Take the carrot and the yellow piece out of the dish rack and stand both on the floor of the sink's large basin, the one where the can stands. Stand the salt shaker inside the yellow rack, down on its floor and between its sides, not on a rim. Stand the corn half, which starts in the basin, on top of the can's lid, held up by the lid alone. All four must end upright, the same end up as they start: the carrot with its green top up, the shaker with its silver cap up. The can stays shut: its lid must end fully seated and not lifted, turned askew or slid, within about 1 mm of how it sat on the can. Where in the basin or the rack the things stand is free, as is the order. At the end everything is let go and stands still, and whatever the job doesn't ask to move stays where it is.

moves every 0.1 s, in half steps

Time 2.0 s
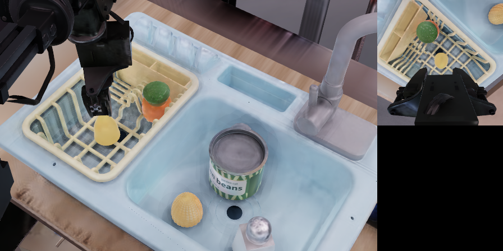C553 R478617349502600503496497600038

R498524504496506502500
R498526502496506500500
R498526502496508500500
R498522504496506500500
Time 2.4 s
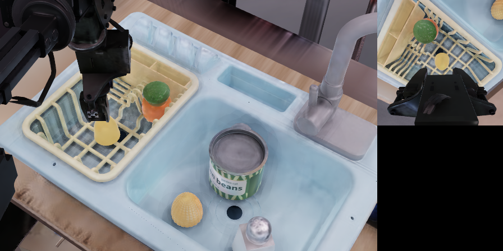C553 R477620350501600502500498600038

R500516502
R502512502
R502510502
R502510502
R502510502
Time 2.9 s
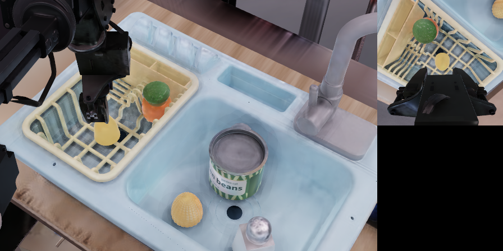C553 R477621350501600501501499600038

R502510502
R502506500
hold
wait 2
R500518496
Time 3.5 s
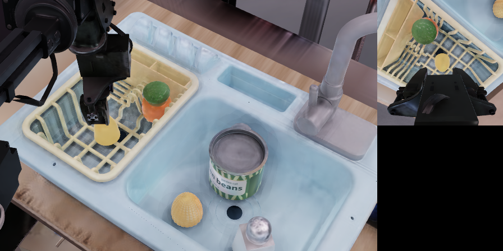C553 R477622350501600501501499600038

R499536492500496500500
R499542492
R502538496
R506526498498500500500
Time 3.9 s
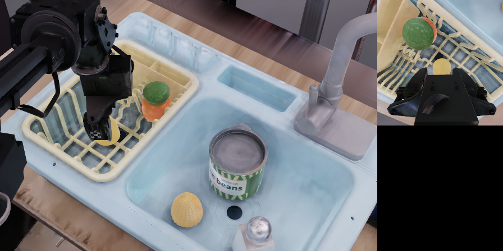C553 R477629349501600501501499600038

R510516495
R508506497498500500494
R504504496498500500494
R502502498500500500488
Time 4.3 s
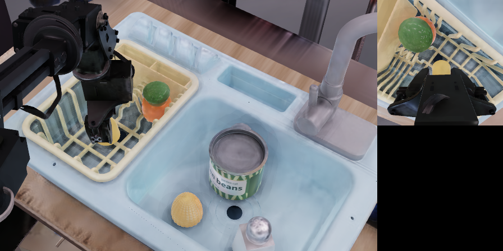C553 R477631349501600500501500600030

R504500498500500500488
R504500498500498500488
R502500498500498500488
R502500498500500500494
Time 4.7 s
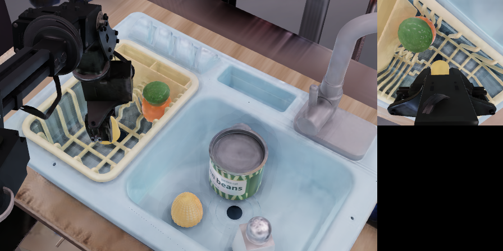C553 R477631349501600500501500600027

R502500498500500500494
R504474502502500500494
R502450504502500500504
R502426504
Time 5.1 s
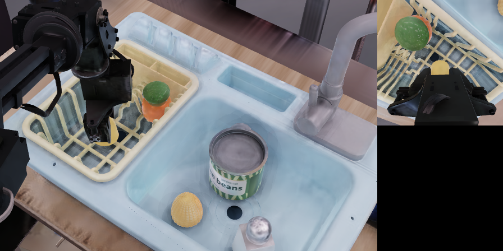C553 R477628348500600497501503600027

R503408508506500498500
R503434508508500499500
R502468506506500500500
R502488502
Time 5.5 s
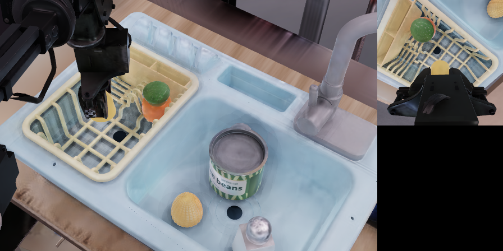C553 R477619349500600499501501600027

R502490502
R502490504
R502490504
R500492502
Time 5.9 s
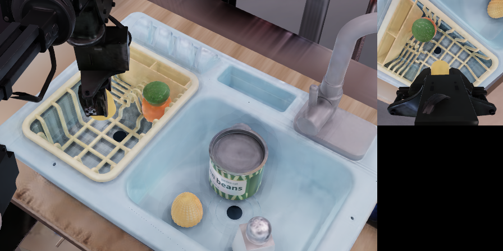C553 R477619349500600499500501600027

R500494502
R500496500
hold
hold
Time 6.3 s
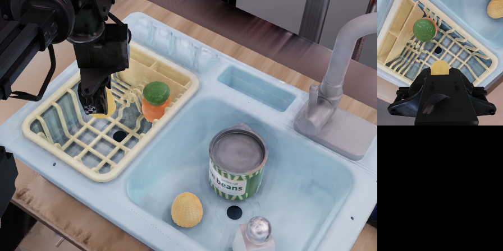C553 R477618349500600500500500600027

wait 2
R502476500
R502454500
R512436497
R521434491
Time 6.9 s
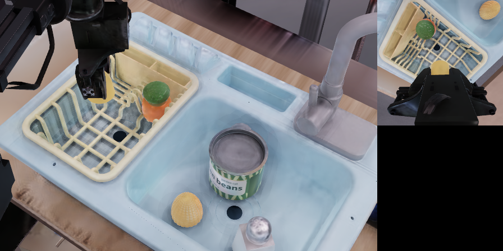C553 R478609348500600498500502600027

R539440483
R551448478
R558460472
R562470470
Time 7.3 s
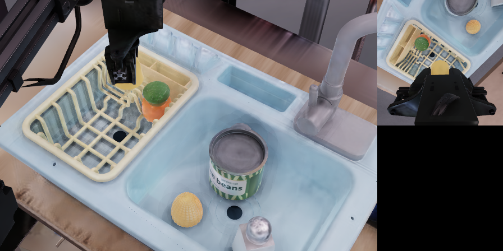C553 R488600344500600499499501600027

R564480470
R564486470
R566498467500506500500
R568506469
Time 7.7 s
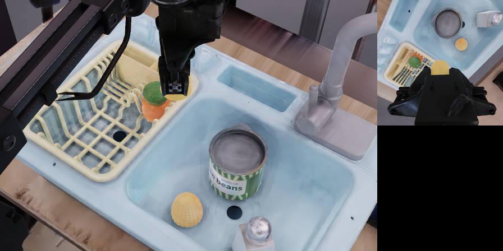C553 R500598338500600500500500600027

R568510469
R568512469
R570518471
R570524471
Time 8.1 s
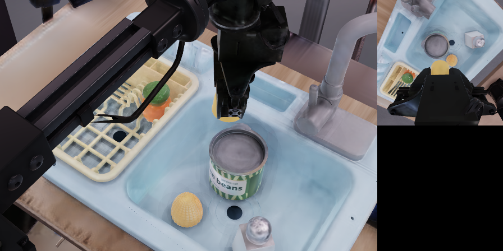C553 R513599332501600501500499600027

R545524481
R539534481
R545544477498500502500
R538544475496502504500
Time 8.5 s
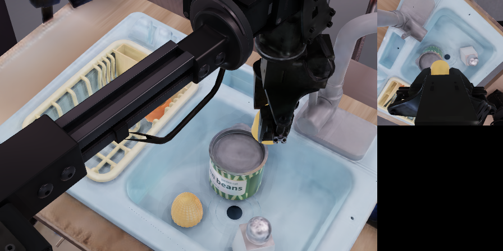C553 R522603328502600502501498600027

R537556477494504506500
R537564481
R527554486
R515560489
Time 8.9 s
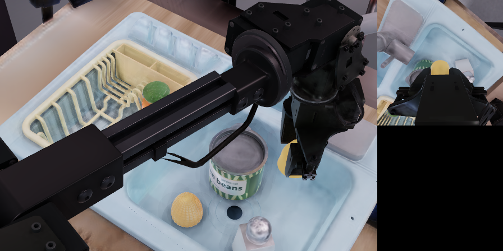C553 R528612325501600501502499600027

R510568493
R504560494
R500554496
R498550500
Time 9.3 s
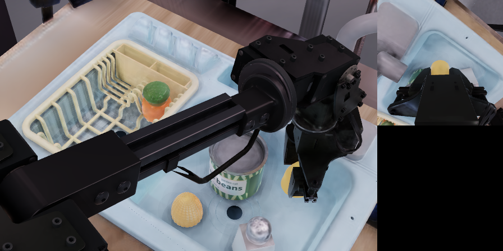C553 R530621324502600501502499600027

R496550498
R496544498
R496538498
R496532498
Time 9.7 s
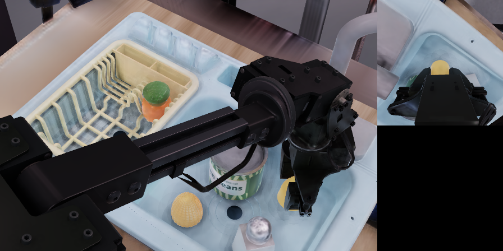C553 R530627324501600500502500600027

R496526500
R496526498
R496526498
R496528498
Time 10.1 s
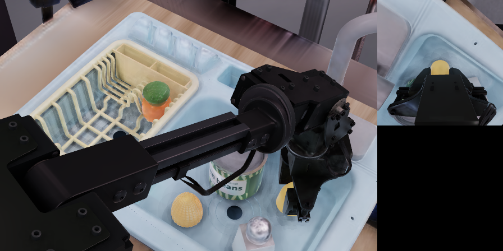C553 R530630324501600500502500600027

R496524498
R496518498
R496514498
R496512498
R496512500
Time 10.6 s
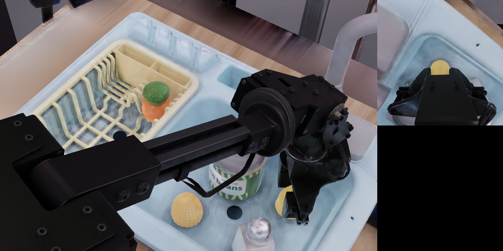C553 R530631324501600500502500600027

R496512500500500502514
R496510500500500502514
R498504498500500500510
hold
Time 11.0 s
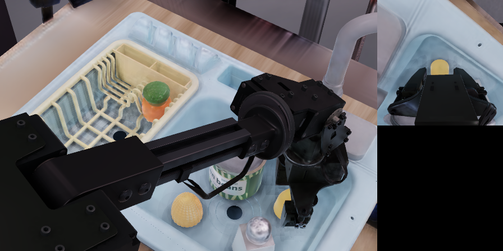C553 R529633324500600500502500600040

hold
hold
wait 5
R502468502
R506436506504500496500
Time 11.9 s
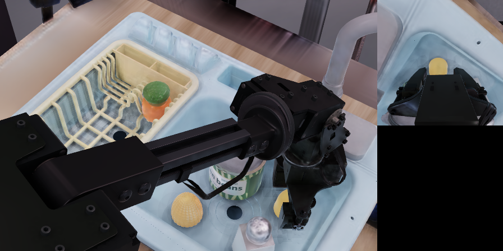C553 R528632324498600499502501600040

R502422500504496496500
R498416494504492496500
R482430475502488498500
R471442460500486498500
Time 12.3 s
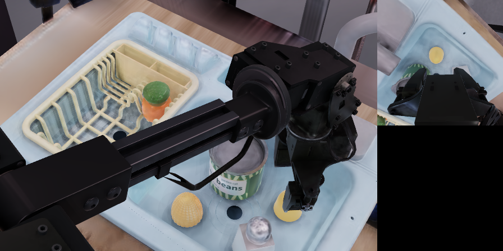C553 R527619321499600500495500600040

R467458454500488498500
R471474460500490498500
R478482467500492498500
R484486477
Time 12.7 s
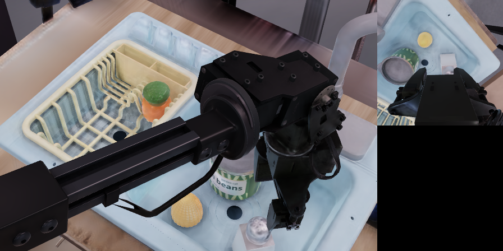C553 R522615315499600500488500599040

R489492481500496498500
R489496483500494498500
R491500483
R493498486502496498500
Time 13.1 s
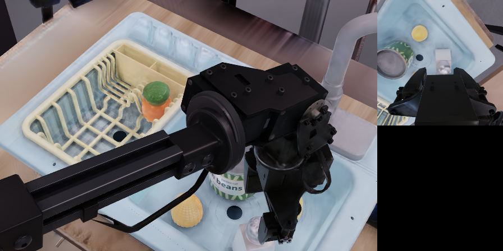C553 R519615312499600500484500599040

R495504488
R497506490500498496500
R499506492
R500502498
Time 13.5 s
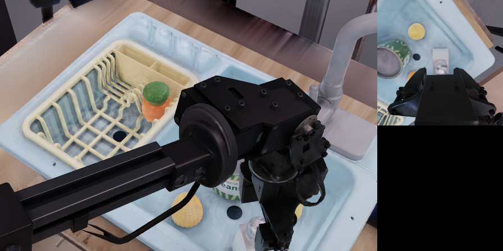C553 R518617310499600501483499599040

hold
R500496498
R500496498
R500496498
hold
